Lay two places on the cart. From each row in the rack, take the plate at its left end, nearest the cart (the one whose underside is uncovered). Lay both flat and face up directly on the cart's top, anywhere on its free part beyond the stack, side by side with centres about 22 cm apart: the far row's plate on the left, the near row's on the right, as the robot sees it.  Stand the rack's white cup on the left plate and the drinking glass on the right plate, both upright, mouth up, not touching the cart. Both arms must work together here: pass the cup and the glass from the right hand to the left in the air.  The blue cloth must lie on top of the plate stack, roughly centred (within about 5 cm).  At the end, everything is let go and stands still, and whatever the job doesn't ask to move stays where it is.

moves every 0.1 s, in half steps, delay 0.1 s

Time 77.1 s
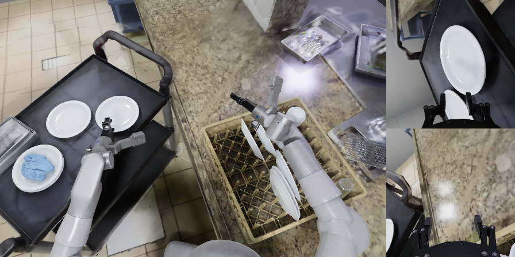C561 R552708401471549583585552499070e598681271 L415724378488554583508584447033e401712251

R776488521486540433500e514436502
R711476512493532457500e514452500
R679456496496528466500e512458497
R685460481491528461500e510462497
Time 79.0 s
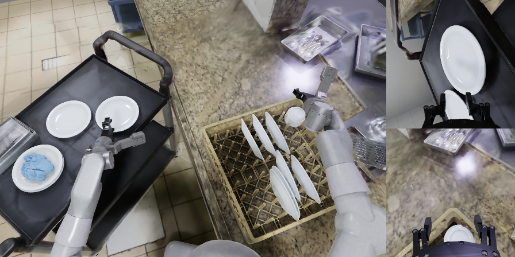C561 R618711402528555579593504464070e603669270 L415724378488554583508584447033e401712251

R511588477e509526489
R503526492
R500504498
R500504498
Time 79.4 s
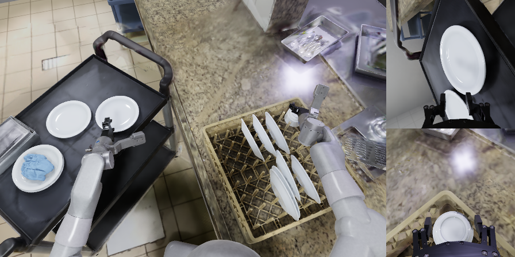C561 R620727399528556578593502464070e605675268 L415724378488554583508584447033e401712251

R502504498
R502504498
R502504498
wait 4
R498522502e492510503
R498560504e479528508
R496576502e475534511
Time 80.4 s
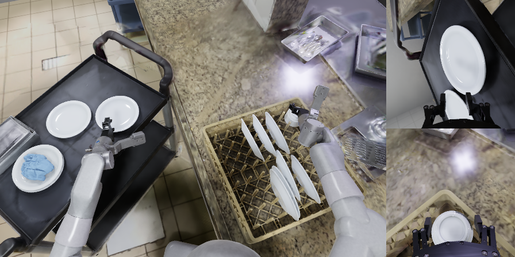C561 R620730399529556578593503464070e604676268 L415724378488554583508584447033e401712251

R494550499e485522506
R496514500
hold
hold
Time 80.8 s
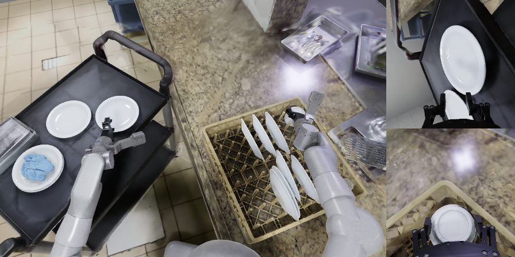C561 R620737399529556578593502464071e601680270 L415724378488554583508584447033e401712251

hold
R498502500500500500460
R498502498500500500460
R498502498500500500460
R498502500500500502460
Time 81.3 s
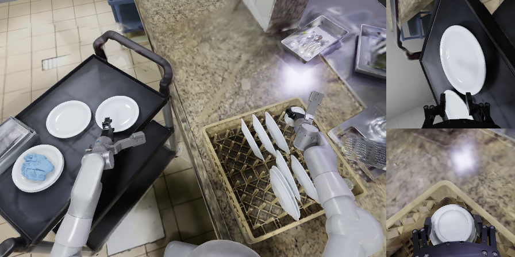C561 R620737399529556578593502464071e601680270 L415724378488554583508584447033e401712251

R500502500500500502460
hold
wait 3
R500456504e510480499
R503354506e527434493
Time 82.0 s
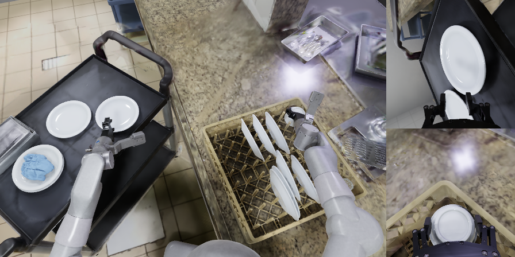C561 R619737399528557578593503464071e602678269 L415724378488554583508584447033e401712251

R506256501e542396483
R510254503510500497490e536404482
R506358503510500497490e517448488
R504454502
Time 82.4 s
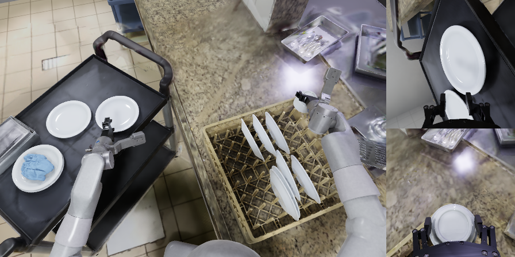C561 R619704398528557577593503464071e607665267 L415724378488554583508584447033e401712251

R504486502
R504486502
R504486502
R504486502
R502488502
R502492502
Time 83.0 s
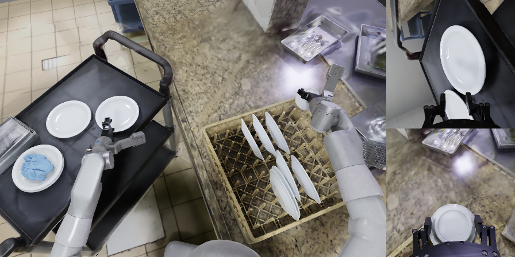C561 R619701398528556578593503464070e608664267 L415724378488554583508584447033e401712251

R502496500
hold
hold
R479500506503498506490e496504502
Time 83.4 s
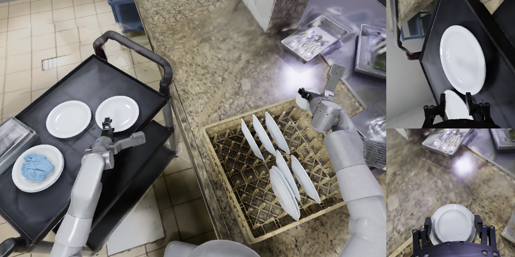C561 R620700398528556578593503464070e608664267 L415724378488554583508584447033e401712251

R422502521510492517490e493514507
R343502536520484534490e483530512
R275498538526478551490e478546515
R241480526530476567490e472560515
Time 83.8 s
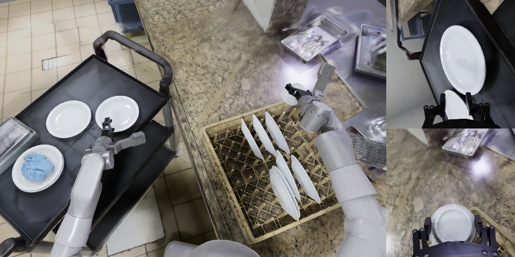C561 R600698404515550585593522471070e606668268 L415724378488554583508584447033e401712251

R235458504531480579490e467570514
R254438482528486587490e465574510
R291424464522490590490e462576506
R339416452516496589490e462574500
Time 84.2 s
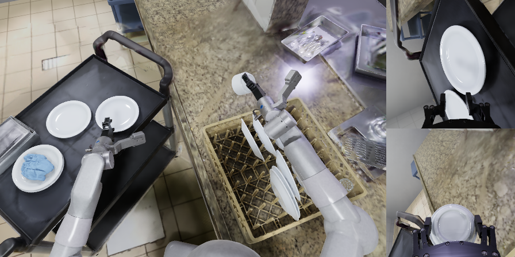C561 R551686404482528594567574491070e599680271 L415724378488554583508584447033e401712251

R388422450509500581490e463568496
R426436454504502570490e469558493
R457454463500502554490e475546493
R479474476500500534490e485530494
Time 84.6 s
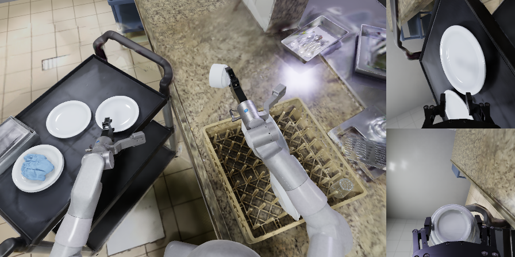C561 R532670395474509596520598496070e593691270 L415724378488554583508584447033e401712251

R491492489500500514490e494514497
R496500496
R496498498
R496498498
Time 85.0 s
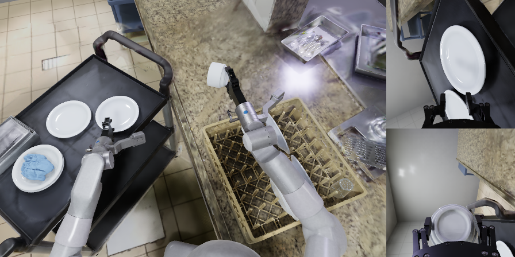C561 R530668393474507596510599496070e592694270 L415724378488554583508584447033e401712251

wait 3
L500502500e500500500
L504504502500500496500e502500502
L513508505499500488500e505502506
L517512508498500482500e507506509
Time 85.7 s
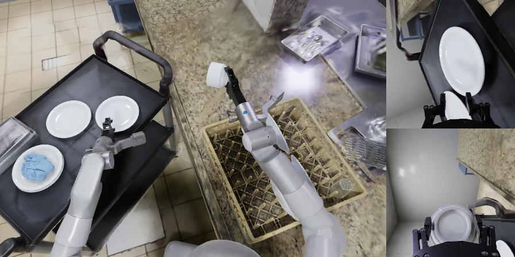C561 R530668393474507596510599496070e591694270 L416724378489555583510584446033e402712252

L523514511498500478500e511508511
L530516515497498472500e514508515
L536518516496498466500e514510517
L540516518496498462500e516510518
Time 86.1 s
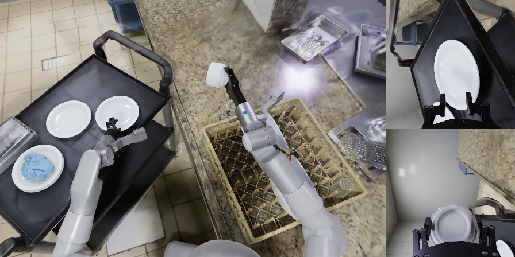C561 R530668393474506596510599496070e591694270 L422727380499558582525579444033e403713254

L546514519495498458500e520512520
L555512522495496454500e523512524
L561508523493496453500e523510526
L565502523492498449500e525510527
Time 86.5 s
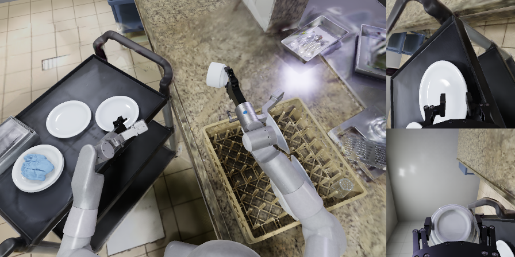C561 R530668393474506596510599496070e591694270 L432730384516559579548565441033e407715258

L569494524492498447500e527510529
L573490526490498445500e528508531
L577482525489498443500e530506533
L577474525487498441500e530504533
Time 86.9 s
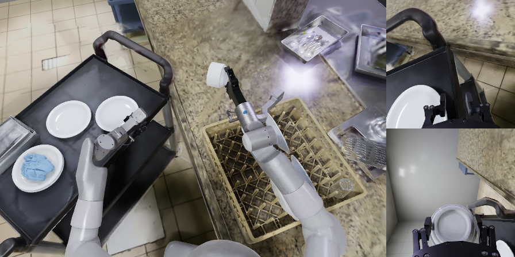C561 R530668393474506596510599496070e591694270 L448729388538554575569537438033e412717264

L581468525487500441500e532502535
L581460525487502441500e534502536
L581454523483502440500e535500538
L579446521481504440500e535496538
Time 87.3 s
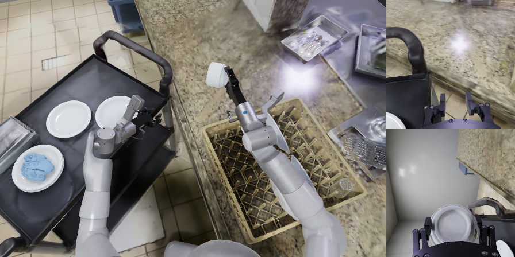C561 R530668393474506596510599496070e591694270 L464721392560539570577498436033e418717270

L579440519483506442500e535494538
L575436520483506444500e536492536
L572432516482508446500e536490536
L568428514480510446500e536488536
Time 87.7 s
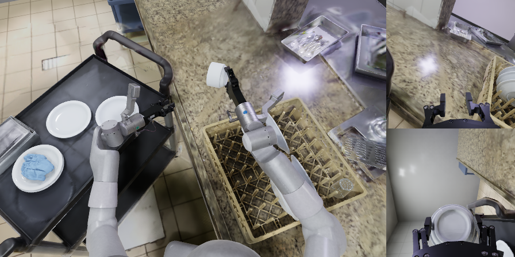C561 R530668393474506596510599496070e591694270 L480709396575519563564458436033e425716278

L564424511480512448500e536486536
L559424509482512450500e534484534
L555422508482514452500e534484532
L551426504483516456500e534482530
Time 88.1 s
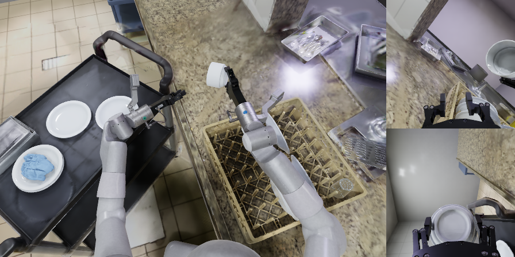C561 R530668393474506596510599496070e591694270 L492693397584496555537430439033e431713284

L545424505485514459500e531482529
L539430504486514461500e529482525
L534432500486516465500e527482525
L530438501486516469500e525482523
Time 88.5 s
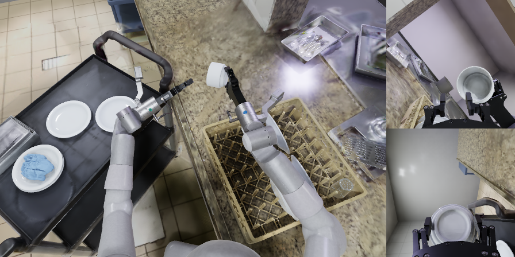C561 R530668393474506596510599496070e591694270 L500677397585476547507416445033e437710290

L526440501489514471500e524482519
L522448499491512475500e522486516
L520456500492510479500e518488514
L516464500494510481500e515488510
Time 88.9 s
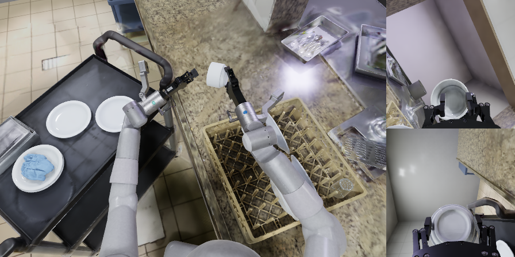C561 R530668393474506596510599496070e591694270 L504666397583462541485413452033e441706293

L514472498494508487500e513490509
L510478499495506491500e511494507
L508486499497504494500e506496503
L504494500e504498502
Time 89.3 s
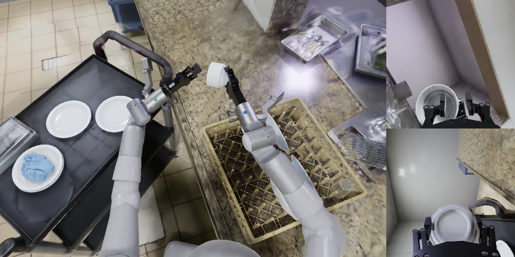C561 R530668393474506596510599496070e591694270 L506660397581457539475414456033e443705295

hold
hold
hold
hold
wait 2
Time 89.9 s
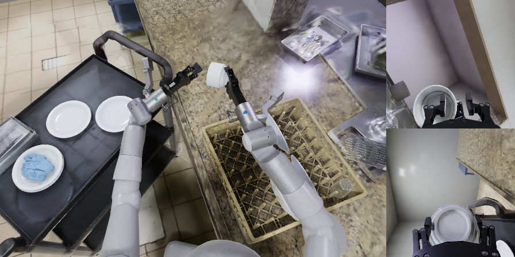C561 R530668393474506596510599496070e591694270 L507660397581456538474414457033e444705295

hold
L506500499
L512498497
L525494491502498500495
L531492488502498500495
L523494489
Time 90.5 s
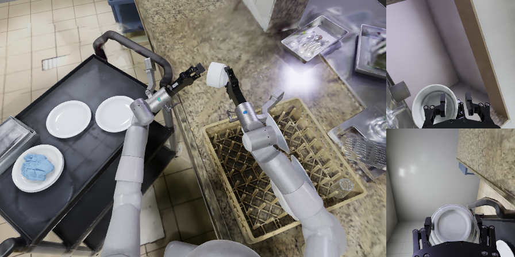C561 R530668393474506596510599496070e591694270 L510660396581456539474414456031e445706294

L517494492
L517496494e496502498
L519496492e496502498
L515500494
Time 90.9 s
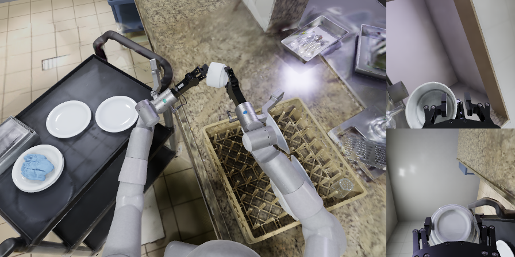C561 R530668393474506596510599496070e591694270 L514659394581456539474414456029e446707294

L508498497
L509498495
L511498495
L513498494
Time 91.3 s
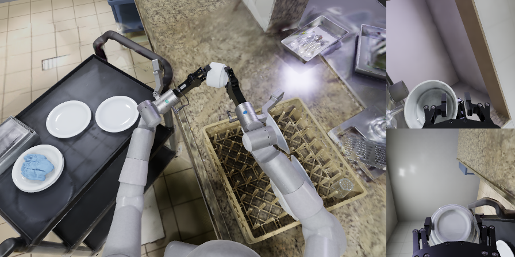C561 R530668393474506596510599496070e591694270 L516659394581456539474414456029e446707293

L513498494
L508498497
L504498500
L500498500500500500471
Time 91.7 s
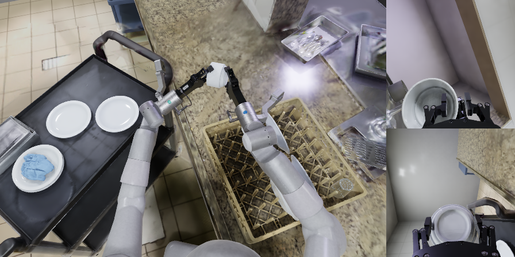C561 R530668393474506596510599496070e591694270 L518658393581456539474414456029e447708293

L500498500500500500471
L500498500500500500482
L500498500500500500493
L500498500500500500493
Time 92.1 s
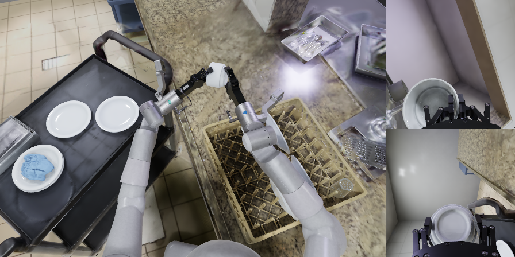C561 R530667393473506596510599496070e591694270 L518659393581456539474414457007e447708293

L500498500500500500493
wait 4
R500502500500500500514
hold
hold
hold
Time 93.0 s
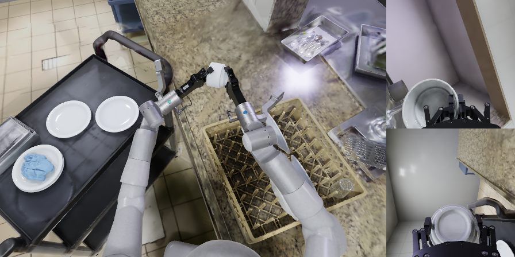C561 R530667393474506596510599496071e591694270 L518658393581456539474414457007e447708293

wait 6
L490500503
L481502506
L457506515
L438510521500498502493
L426516521497492510493
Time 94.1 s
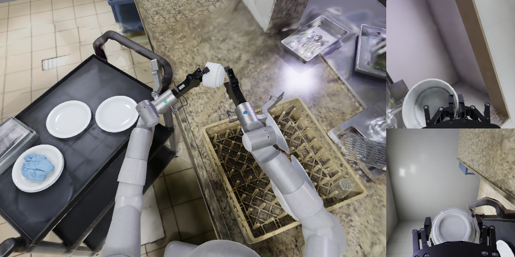C561 R530668393473506596510599496071e591694270 L513659394582457538475414456007e445707293

L427522514494488517493
L438520507496490515493
L440522505496490517493e448498486
L434526506494488521493e440494483
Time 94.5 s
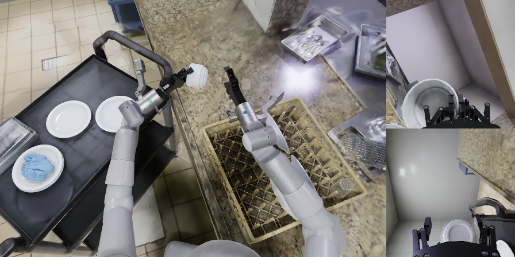C561 R530668393473506596510599496071e591694270 L500663397583466545487410458007e436707292

L432528508495488523493
L436528505492488521493
L432528506492488521493
L434526506494488521493
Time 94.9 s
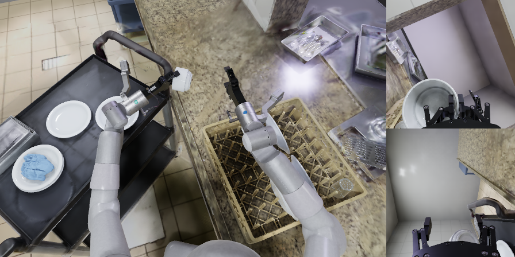C561 R530668393473506596510599496071e591694270 L487669398583482553504407462007e426705288

L432524506494488521493
L432526504494488521493e447480480
L432524506494486519493e447476480
L434530506493486523493
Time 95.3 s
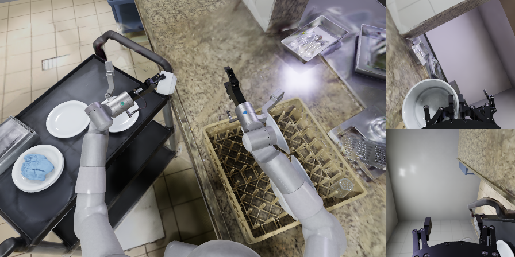C561 R530668393473506596510599496071e591694270 L474674399579496561521408467007e417703285

L434530506493488523493
L434526506494488521493
L434528506494488521493
L432528504493488523493
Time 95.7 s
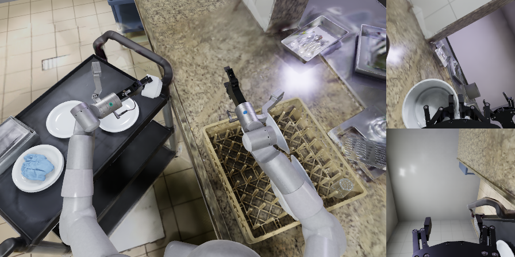C561 R530668393473506596510599496071e591694270 L461680401573511567538411474007e410699282

L434526506492488521493e464470484
L432524506494488521493e464468484
L426528506495486523493
L432526508494486521493
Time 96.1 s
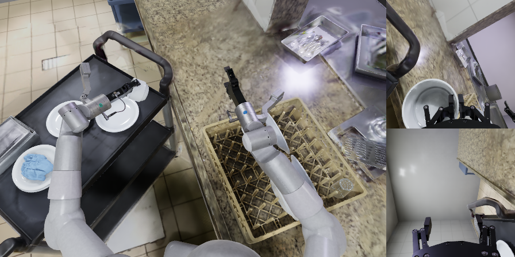C561 R530668393473506596510599496071e591694270 L448686401564526572553417482007e404694279

L432526508492488521493
L430526506492488521493
L430522506494486521493e479472490
L432526506494486521493e481472490
